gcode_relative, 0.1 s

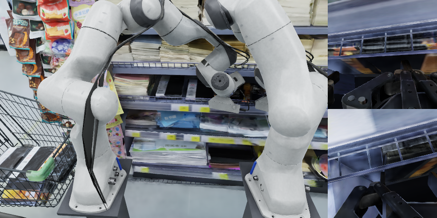R 525 -387 36, 80 3 -60, 14 96 23, 66. L 516 -221 38, 73 -25 -63, 32 95 -1, 0. Camera -525 -3 700, 80 9 -59, 8 -100 -5

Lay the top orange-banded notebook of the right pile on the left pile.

T1 G91 G1 X-0.1 Y-0.3 Z-0.9
T2 G91 G1 X0.0 Y0.0 Z0.0 A0.0 B0.0 C0.0 S0.1
